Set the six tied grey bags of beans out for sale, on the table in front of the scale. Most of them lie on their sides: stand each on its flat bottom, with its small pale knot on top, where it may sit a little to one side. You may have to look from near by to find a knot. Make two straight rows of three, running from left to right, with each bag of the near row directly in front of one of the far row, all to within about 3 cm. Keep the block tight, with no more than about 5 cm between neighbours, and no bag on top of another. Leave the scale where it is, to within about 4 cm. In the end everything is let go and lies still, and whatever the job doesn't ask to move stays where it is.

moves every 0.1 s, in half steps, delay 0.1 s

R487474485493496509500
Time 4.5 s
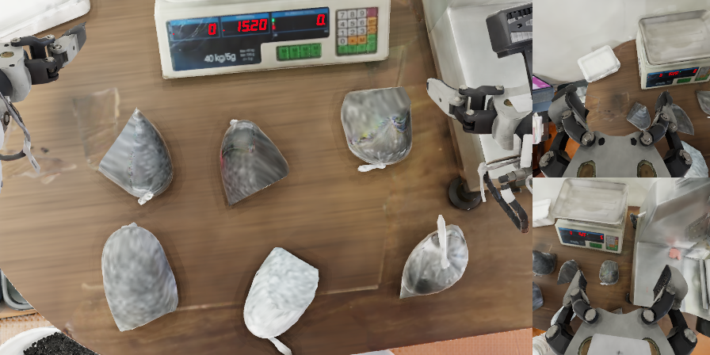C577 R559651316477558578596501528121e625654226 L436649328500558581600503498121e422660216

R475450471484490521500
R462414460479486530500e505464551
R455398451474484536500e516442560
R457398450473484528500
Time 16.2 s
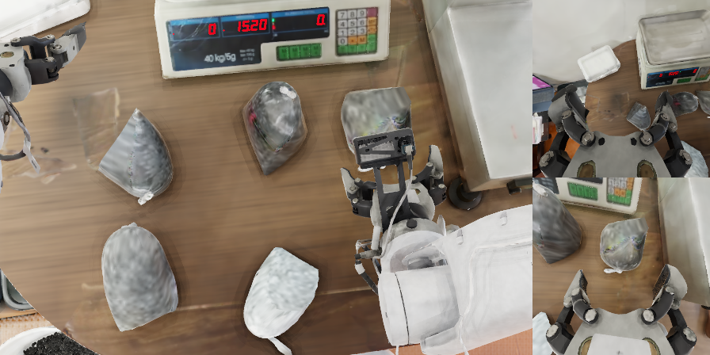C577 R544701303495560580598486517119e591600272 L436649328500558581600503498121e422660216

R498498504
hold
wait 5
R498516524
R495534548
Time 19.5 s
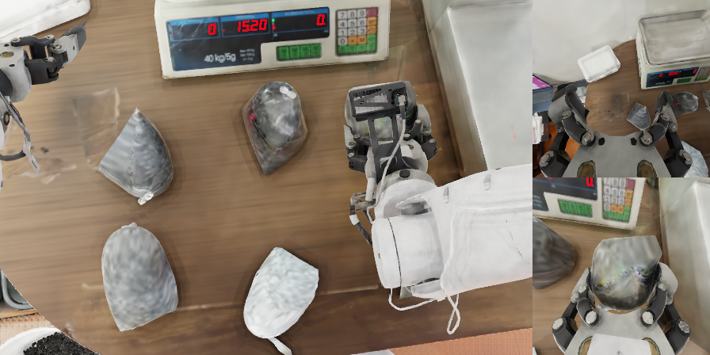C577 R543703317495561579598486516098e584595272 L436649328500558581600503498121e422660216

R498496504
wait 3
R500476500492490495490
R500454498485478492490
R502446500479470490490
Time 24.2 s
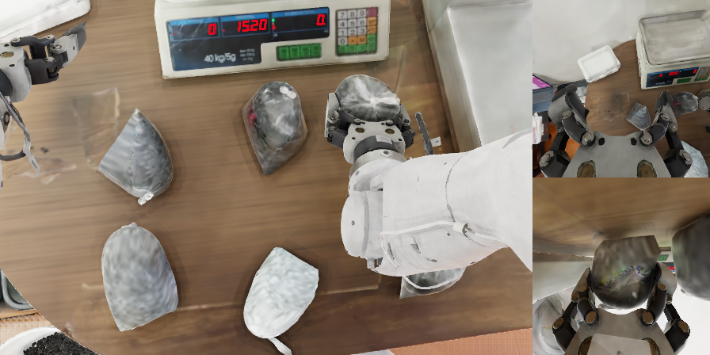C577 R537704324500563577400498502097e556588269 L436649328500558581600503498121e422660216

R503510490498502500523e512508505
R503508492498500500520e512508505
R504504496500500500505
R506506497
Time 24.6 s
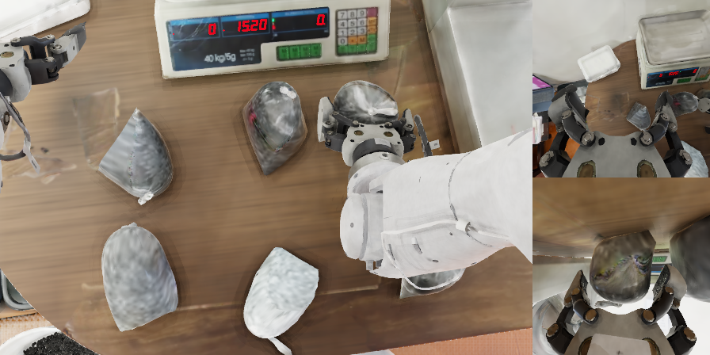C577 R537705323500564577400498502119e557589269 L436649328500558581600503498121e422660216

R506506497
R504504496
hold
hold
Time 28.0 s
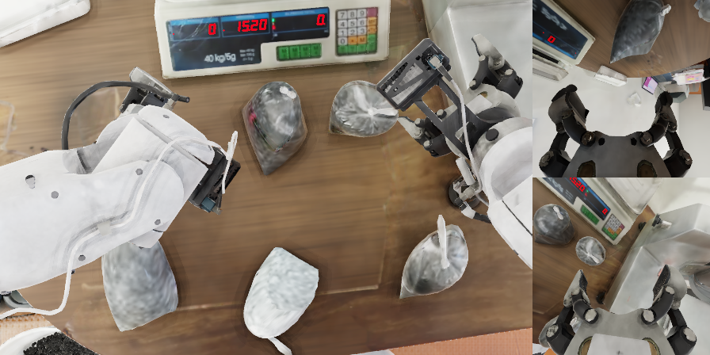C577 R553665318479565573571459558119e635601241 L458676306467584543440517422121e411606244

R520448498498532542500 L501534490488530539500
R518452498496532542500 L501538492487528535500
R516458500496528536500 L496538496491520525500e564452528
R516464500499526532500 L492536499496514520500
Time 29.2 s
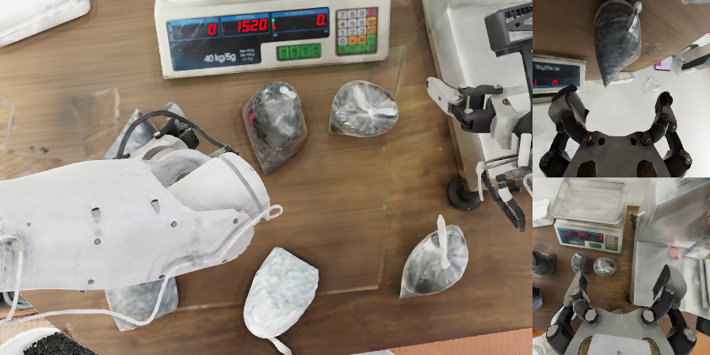C577 R559651316478558578596501527119e642607229 L458688303453576545422487439121e429593253

hold
hold
hold
hold
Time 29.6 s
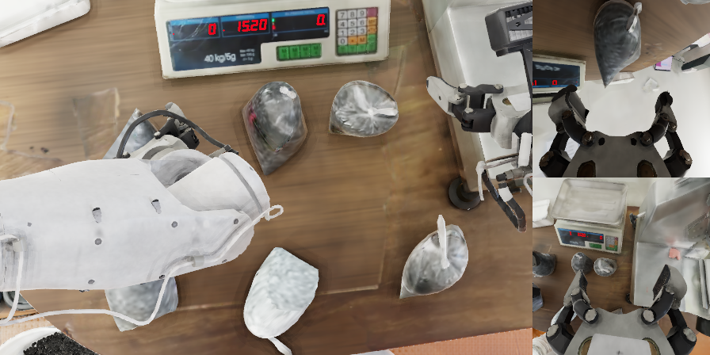C577 R559651317477558578596501527119e642607229 L458688303453576545422487439121e429593253

hold
L500530498
L498560496500502500500
L497562492
L495562491e531514511
L494568495e541512514
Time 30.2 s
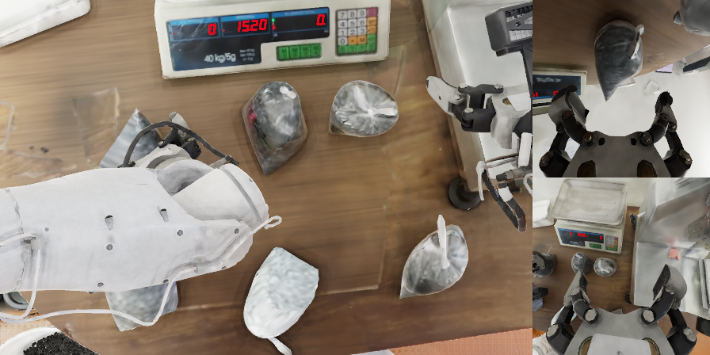C577 R559651317477558578596501527119e642607229 L458698303454576545421488440121e430598254

L492554497
L490550495
L494552495e525520507
L493548493e531512507
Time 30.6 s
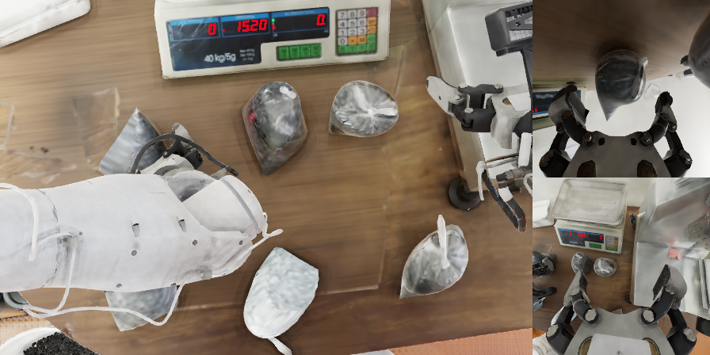C577 R559651317477558578596501527119e642607229 L458708302454576545421488440121e436602256

L494534497
L496518500500502502460
L498508498500500500460
L500500500500500500460
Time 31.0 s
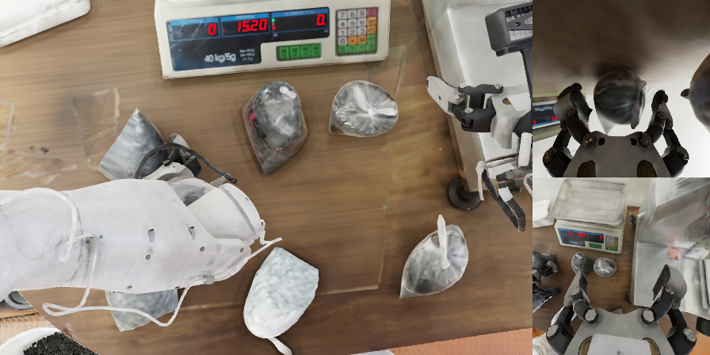C577 R559651317477558578596501527119e642607229 L457714302454576545421488440090e440604257

L498500500500500500460
L500500500500500500460
L500500500500500500460
L500500500500500500460
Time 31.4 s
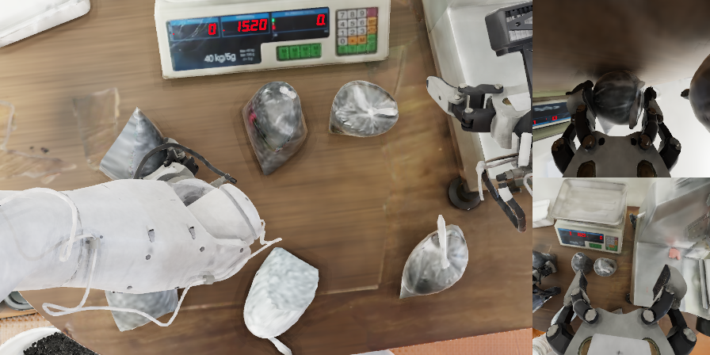C577 R559651317477558578596501527119e642607229 L457714302454576545421488440079e440604257

L500500500500500500460
L500490500
L500480500
L500458502e508452499
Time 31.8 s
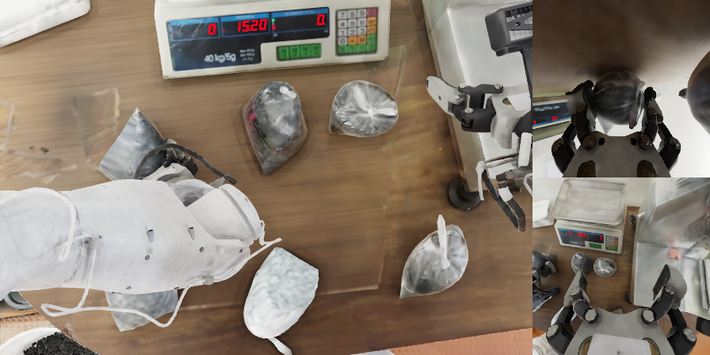C577 R559651317477558578596501527119e642607229 L457713300454577544421487440078e440601257

L501438508e510436497
L501452512
L499478508
L498496502
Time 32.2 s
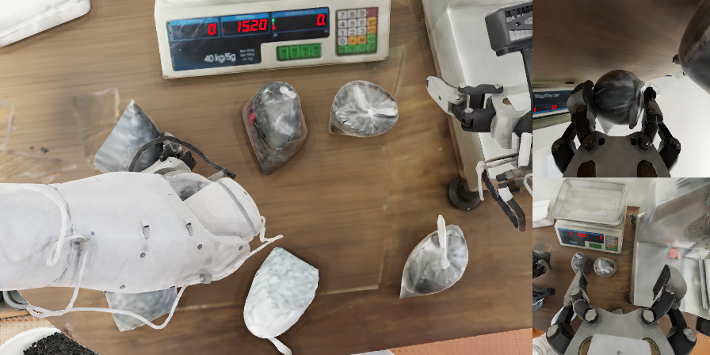C577 R559651317477558578596501527119e642607229 L457706301454577545421488440078e440595257

L498496502
L500496504
L500496504
L500496504
L500496504
hold
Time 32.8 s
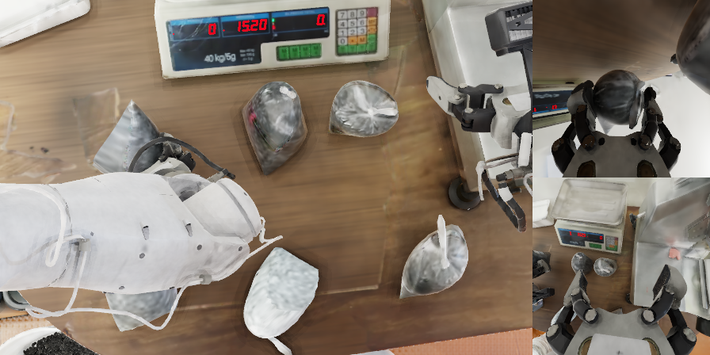C577 R559651317477558578596501527119e642607229 L457706301454577545421487440078e439594256

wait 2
L506488505499494488490
L511476507500490476490
L521474512500484462490
L527480511499482454490
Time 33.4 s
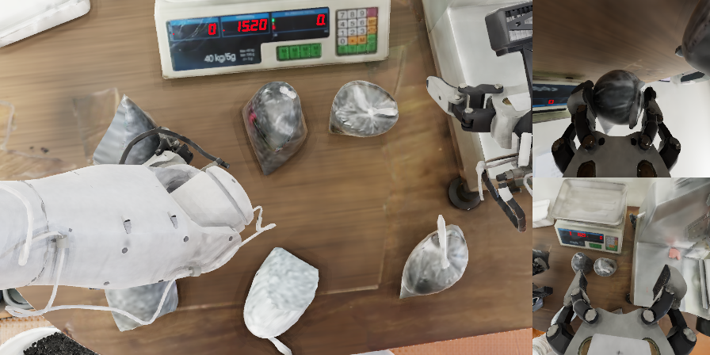C577 R559651317477558578596501527119e642607229 L458703302460581542423496436078e435592255

L527482513499480450490e440482474
L527484515501478452490e440490472
L528484517501478452490
L535488515499480452490
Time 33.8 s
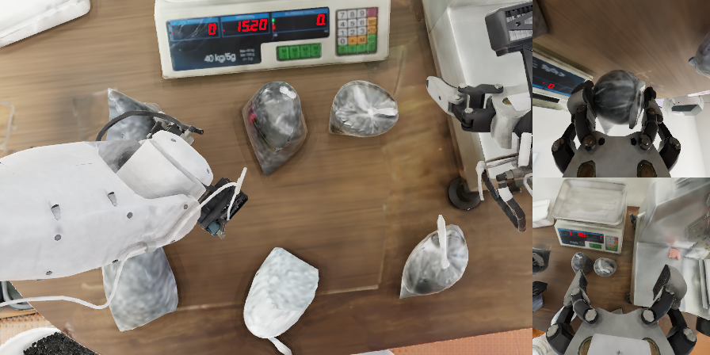C577 R559651317477558578596501527119e642607229 L464700305487592537439522424078e422590249

L535492515499480452490
L534494517501478452490
L531498513501478450490
L529502511499478450490
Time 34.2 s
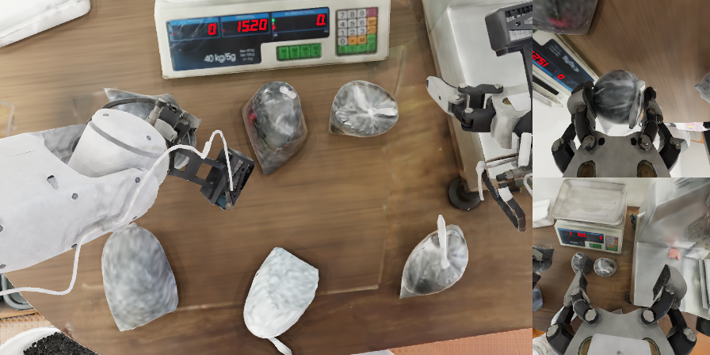C577 R559651317477558578596501527119e642607229 L470698308510592537458537417078e414593245

L523506508497478451490
L523506510497478451490
L521504508497478451490e461550468
L519504508499478452490e463554466
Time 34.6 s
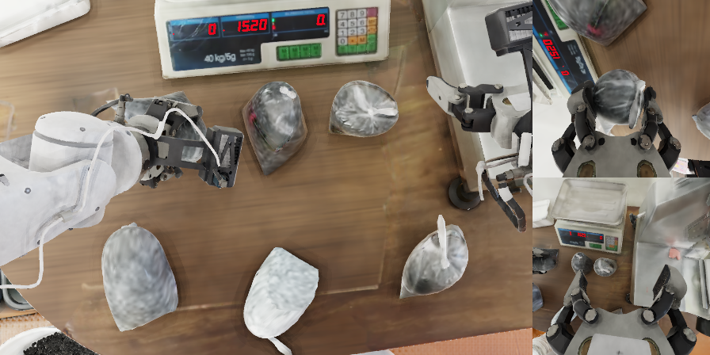C577 R559651317477558578596501527119e642607229 L475699310537584539488546412078e405601239

L519504508499478450490
L520506506497478449490
L518508506497478449490
L515508508497480449490
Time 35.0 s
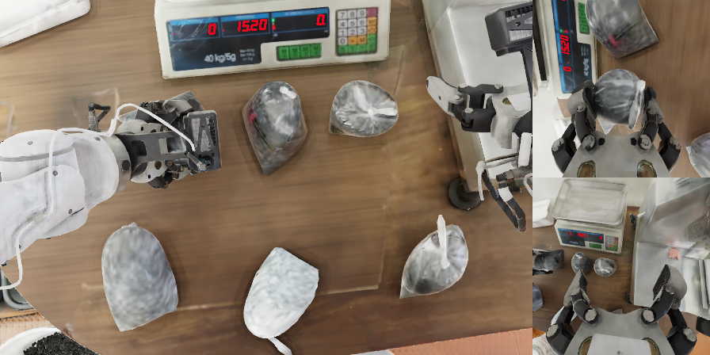C577 R559651317477558578596501527119e642607229 L479700312557568545518543412078e400610234

L513514507497480451490
L513516509499478452490
L512520505500484464490
L512522501498490476490
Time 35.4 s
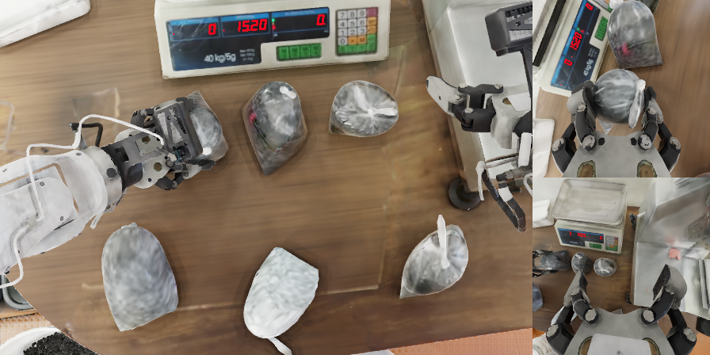C577 R559651317477558578596501527119e642607229 L480703313568552552540534415078e400618231

L510512501499496486490
L508504503501498492490
L506498503502500496536
L506498501500500498536
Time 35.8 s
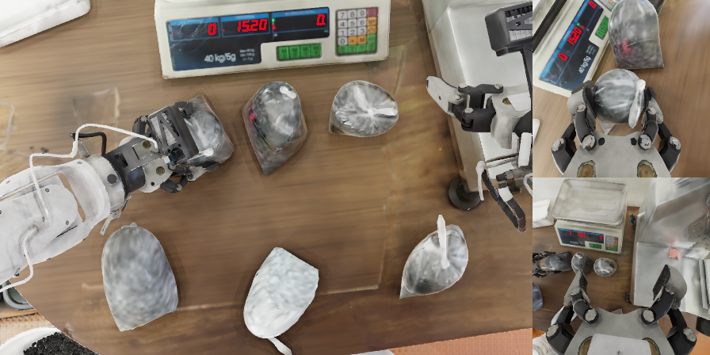C577 R559651317477558578596501527119e642607229 L481706314570547554545530416080e401623231

L506498499500500498531
L504498496500500498512
L504498496
L506498497
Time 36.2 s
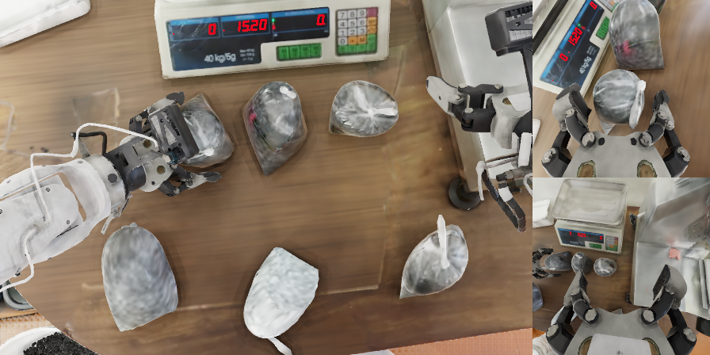C577 R559651317477558578596501527119e642607229 L481706314570547554545530416113e401623231

L504500498
hold
hold
hold
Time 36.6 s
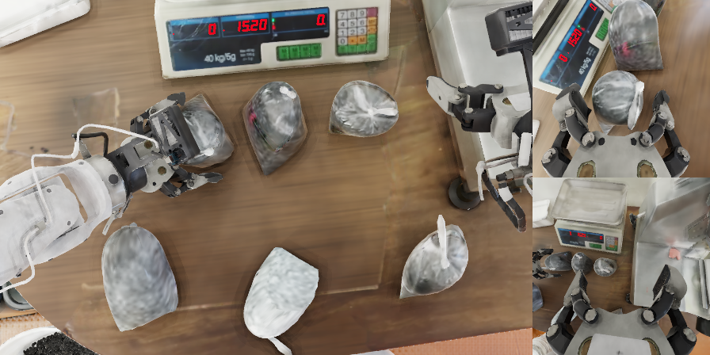C577 R559651317477558578596501527119e642607229 L481706314570546554545530416113e400622230

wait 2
L499482490489492505500
L498466480477482508500
L498454476469476511500
L499460474465474513500
L499464474465474513500
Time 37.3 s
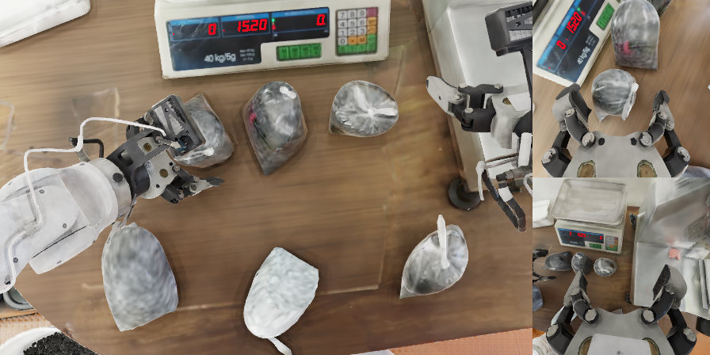C577 R559651317477558578596501527119e642607229 L480701309556563553558515420113e398616229

L498466476464472515500
L496468476462472514500
L498468476462472514500
L496470478464472515500e514488519
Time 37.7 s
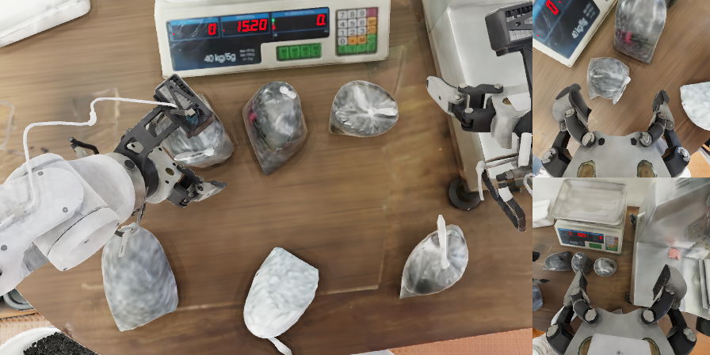C577 R559651317477558578596501527119e642607229 L478697304540580544572502430113e398611230

L496470478464472515500e518490524
L496474476465472513500
L494474477465472513500
L492474477464470515505
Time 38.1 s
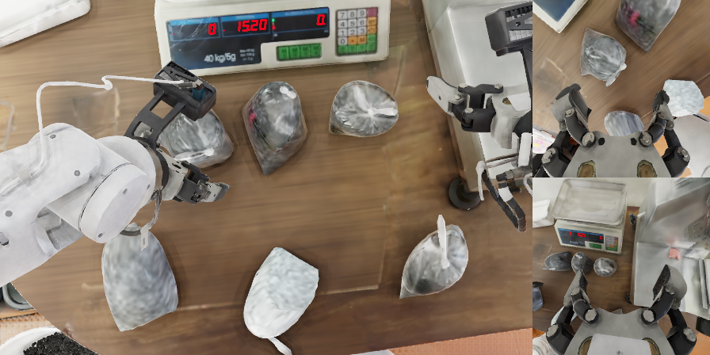C577 R559651317477558578596501527119e642607229 L476693297522595523587492451113e402608236

L492472479464470517505
L490472475462470514505
L488472475464468515500
L485472470464468517500
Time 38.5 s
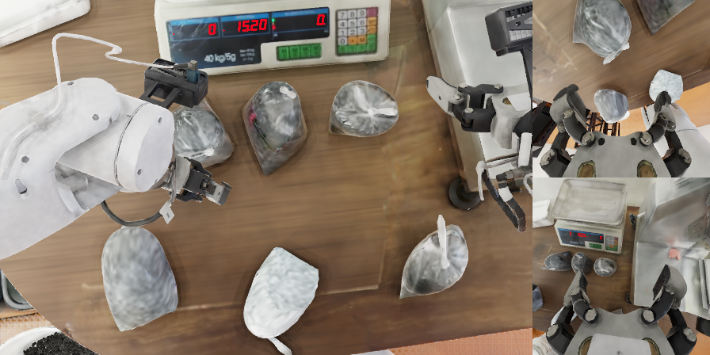C577 R559651317477558578596501527119e642607229 L474688290509600500596492474118e409604242

L485470464464468517500
L473470449464468517500
L464470434464468517500
L453482421461470512500e489462489
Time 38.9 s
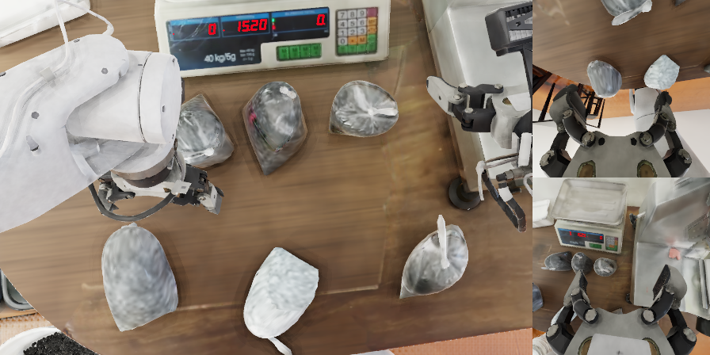C577 R559651317477558578596501527119e642607229 L470683280501597477600498495119e412600245

L448494415459470506500e482468482
L447506430461474506500
L457510442461478504500
L472520461472484503500
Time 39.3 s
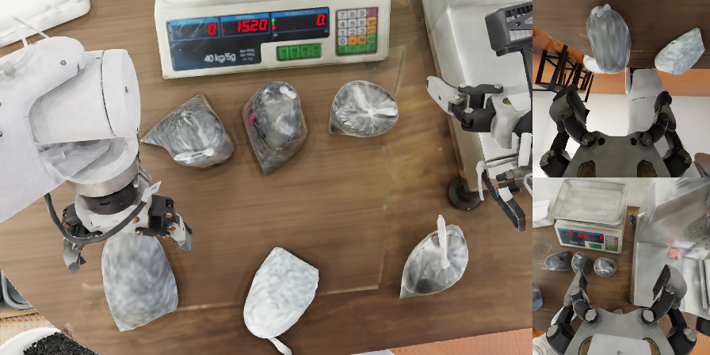C577 R559651317477558578596501527119e642607229 L462682263506585448599503516119e410596243

L472528475479488506500
L487518487490494503500e511496507
L492508495
L496500502
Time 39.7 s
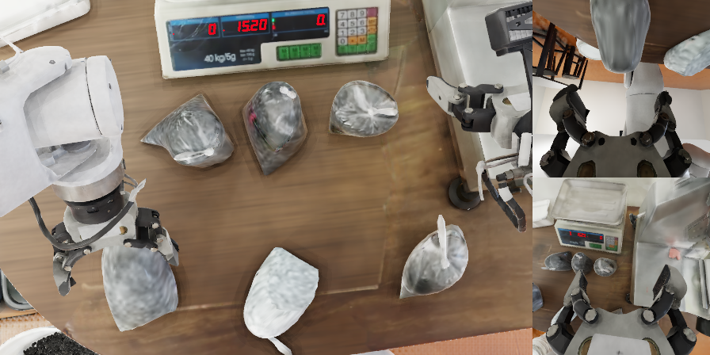C577 R559651317477558578596501527119e642607229 L459685259507580441598507521119e411596244

hold
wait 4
L498530500
L498560502
L498576498
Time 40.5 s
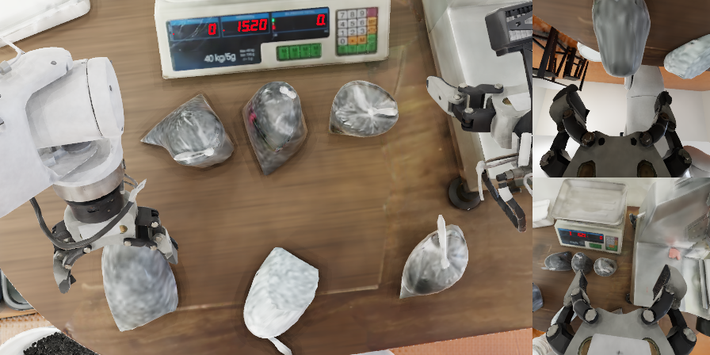C577 R559651317477558578596501527119e642607229 L458689260506581442598507520119e412597245

L496576496e526532519
L494574495e528528519
L490556497
L494544497
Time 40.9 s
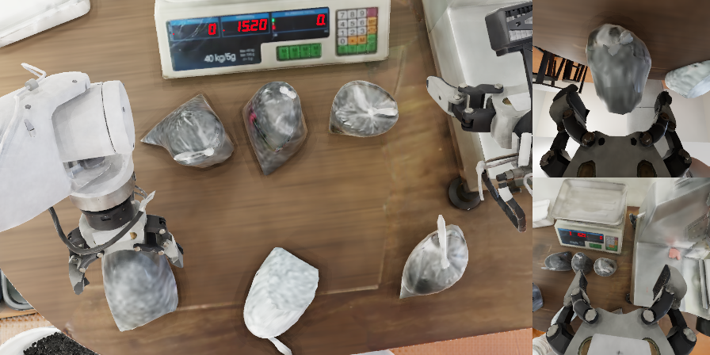C577 R559651317477558578596501527119e642607229 L458703260507581441598507520119e416603248

L498538498
L498524498498500500460e517508510
L498510498498500500460e513498507
L496502502500500502460
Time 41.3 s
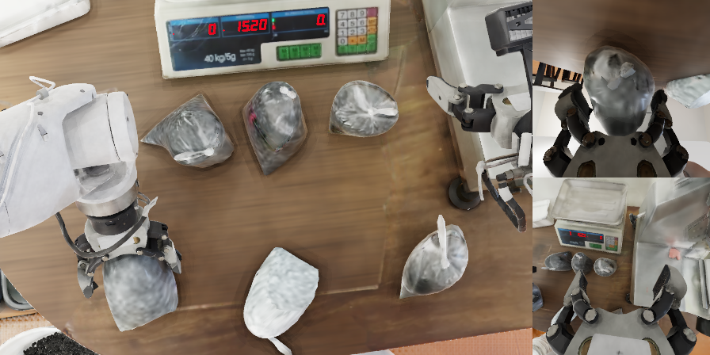C577 R559651317477558578596501527119e642607229 L457709259507580440598507520098e418606249

L498500502500500500460
L498500502500500500460
L498500502500500500460
L500500502500500500460
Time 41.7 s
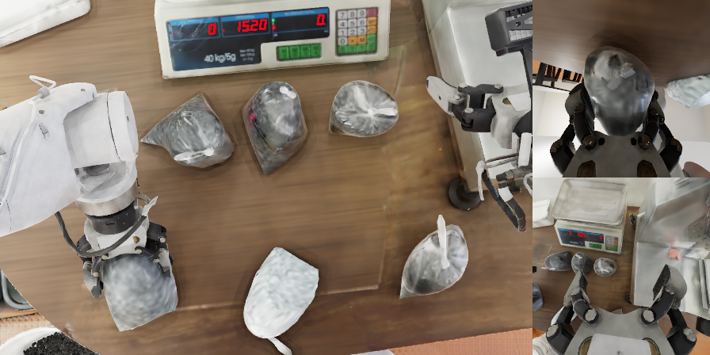C577 R559651317477558578596501527119e642607229 L457709259507580440598507520084e419606249

L500500500500500500460
L500490500
L500480500
L500458500
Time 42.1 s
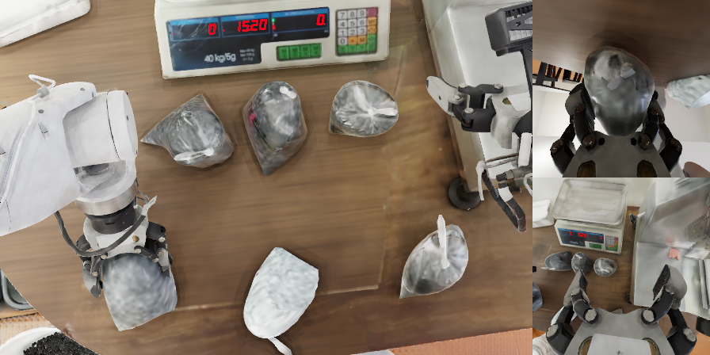C577 R559651317477558578596501527119e642607229 L457708260506580441598507520083e419604249

L502440498e498448498
L502458500e502458500
L500484502
hold
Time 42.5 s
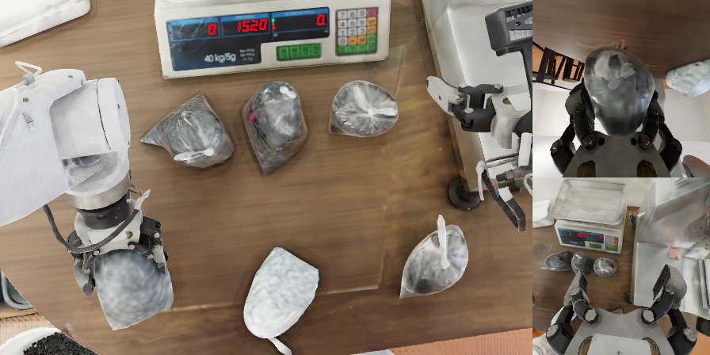C577 R559651317477558578596501527119e642607229 L457701260507580441598507520083e418598249

L504498496
L504498496
L504498498
hold
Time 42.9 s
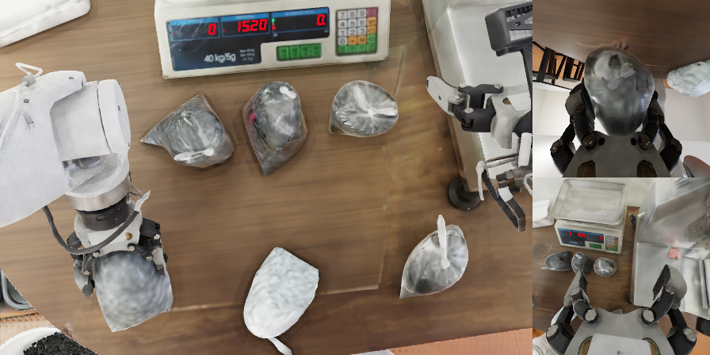C577 R559651317477558578596501527119e642607229 L457701259506580441598507520083e418598248

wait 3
L525486512515504495490
L550476523527508491490
L577468534540512484490
L587474537546514482490
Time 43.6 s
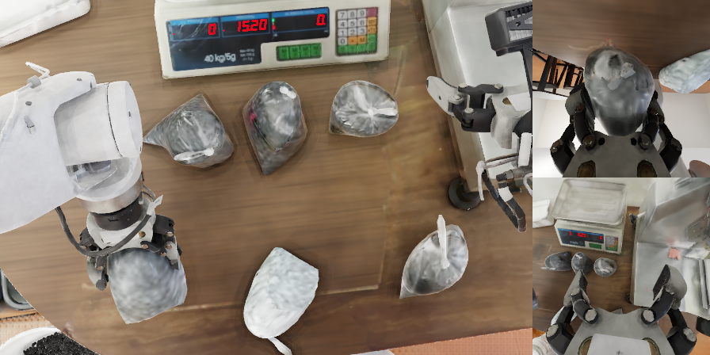C577 R559651317477558578596501527119e642607229 L463698263508587452599501517083e416596247

L593474537546514480490
L593474537546514480490
L597474540546514480490
L603474538546516478490
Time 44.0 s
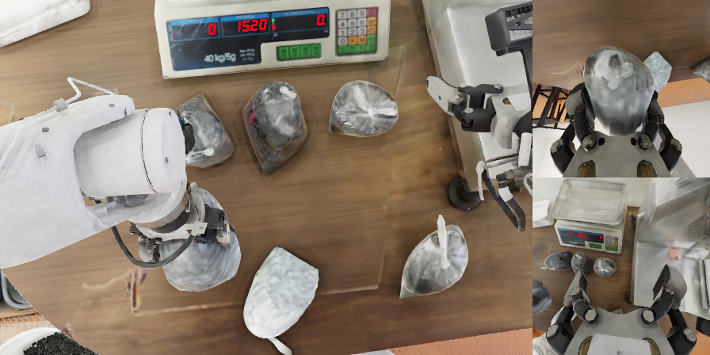C577 R559651317477558578596501527119e642607229 L482693272516597482599484505083e414594245

L609480541546516478490
L614486543546518480490e530518521
L609498539546518482490e536524524
L597506534548516485490
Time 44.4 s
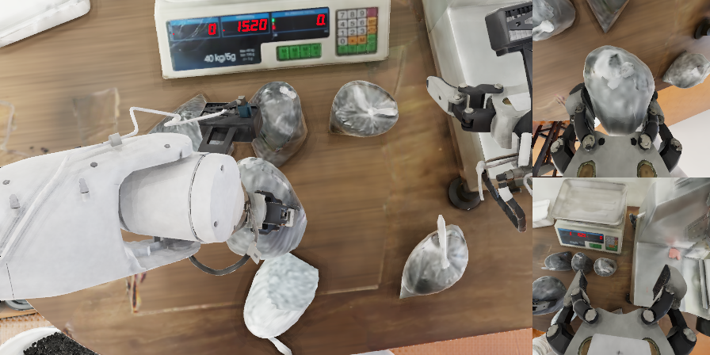C577 R559651317477558578596501527119e642607229 L503690282530595513595472486083e417598248

L586514528546514484490
L586514524546514484490
L582516524548514485490
L580518522548514485490
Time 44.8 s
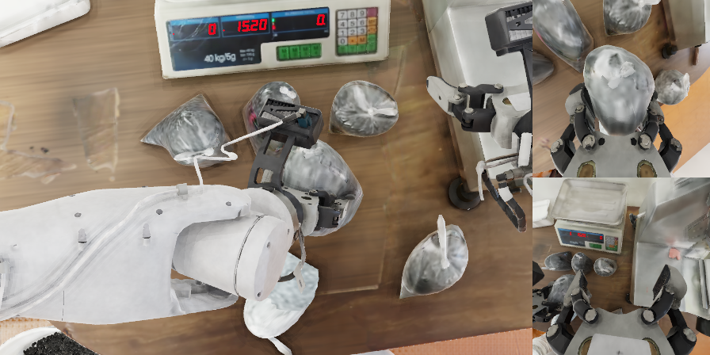C577 R559651317477558578596501527119e642607229 L523691291543579544589471464083e425608252

L578524522546514484490
L576524524548514485490
L570530523546512486490
L564534520542512486490
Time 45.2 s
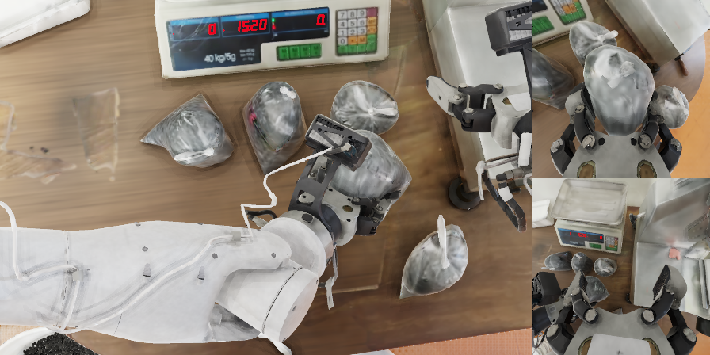C577 R559651317477558578596501527119e642607229 L539694296556555562581477447083e433619254

L543534514527508491490
L523532508517504496490
L502524496508500499490
L490522483
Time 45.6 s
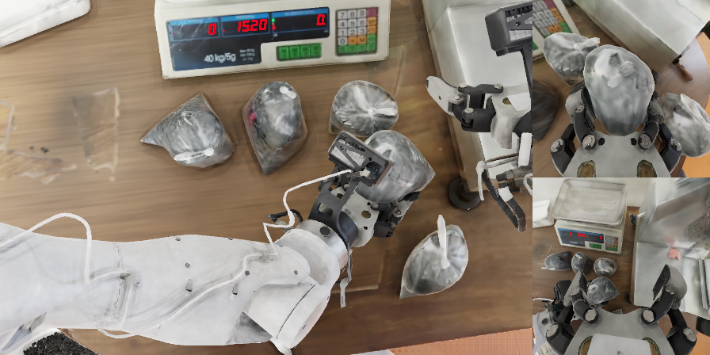C577 R559651317477558578596501527119e642607229 L545701297560545566579481441082e439627253

L484520478
L482518478
L484518480
L486522481
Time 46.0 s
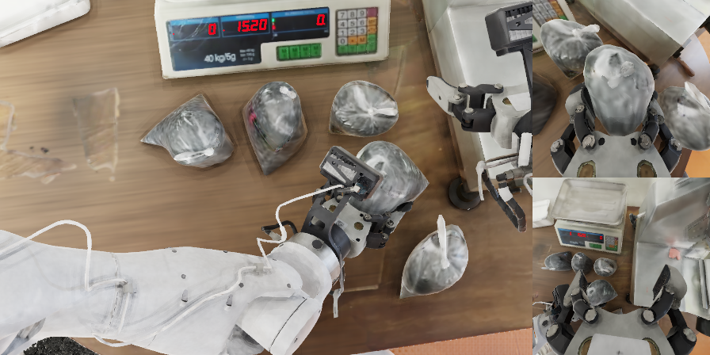C577 R559651317477558578596501527119e642607229 L543702295561543567578481441082e438629252

L489520485498500502537e489514491
L491518489498502502537
L493514493498500502531
L496504500500500500512
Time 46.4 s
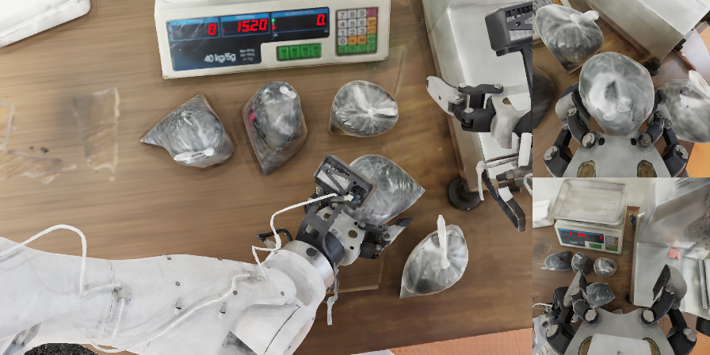C577 R559651317477558578596501527119e642607229 L541705292561544566578481441111e437631251

hold
hold
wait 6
L495472493500502502500
L491446489500504504500
